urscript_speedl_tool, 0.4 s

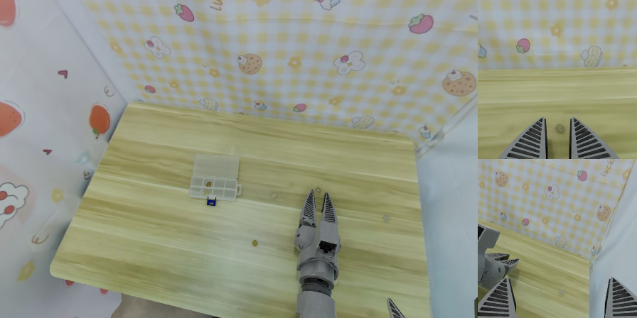R 297 504 -51, 6 33 94, 96 -28 4, 118. L 175 669 189, 23 41 88, 97 0 -25, 30. Camera 707, -6 91 42, 100 7 0

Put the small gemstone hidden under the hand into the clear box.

speedl(in_tool([0.000, 0.000, 0.000, 0.00, 0.00, 0.00]), a=5) # right
rq_move(4) # right
speedl(in_tool([0.004, 0.004, -0.002, 0.00, 0.00, 0.00]), a=5) # left
rq_move(191) # left
